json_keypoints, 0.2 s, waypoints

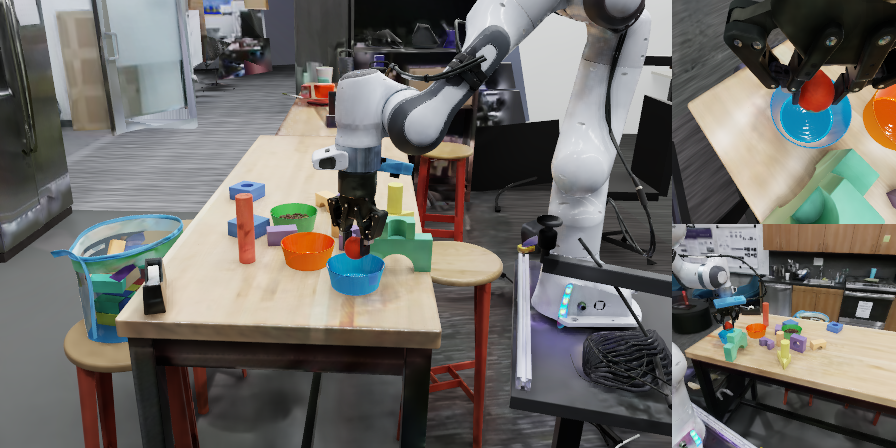R 427 188 88, 0 0 -100, 87 -50 0, 44. Camera 202 1276 569, 22 -91 -36, -97 -24 0
{"arm": {"points": [427.0, 188.1, 207.7, 399.5, 203.8, 87.6, 455.2, 171.7, 87.8]}}

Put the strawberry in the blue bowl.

{"arm": {"points": [426.3, 187.1, 206.2, 416.0, 192.4, 86.2, 436.5, 180.6, 86.3]}}
